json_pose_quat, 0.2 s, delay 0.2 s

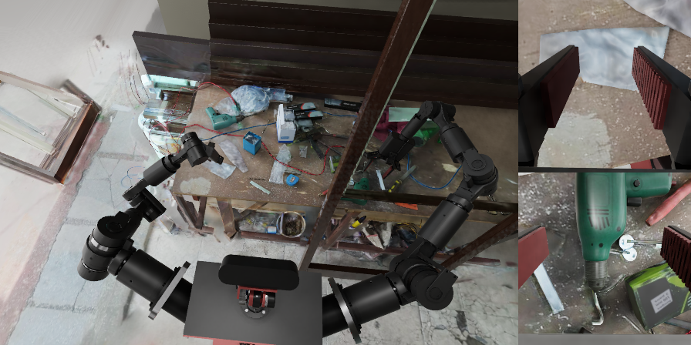R 534 -471 149, -23 21 -95, 23 96 15, 84. L 557 250 97, 33 -9 -94, -25 -97 0, 42. Camera -127 1 1255, 48 3 -87, 9 -100 2
{"right": {"position": [0.534, -0.471, 0.149], "rotation": [0.126, -0.106, -0.982, -0.091], "gripper": 0.084}, "left": {"position": [0.557, 0.250, 0.097], "rotation": [0.023, 0.977, -0.126, 0.173], "gripper": 0.042}}

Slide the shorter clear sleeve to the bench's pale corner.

{"right": {"gripper": 0.085}, "left": {"position": [0.574, 0.244, 0.050], "rotation": [0.029, 0.976, -0.127, 0.174], "gripper": 0.040}}
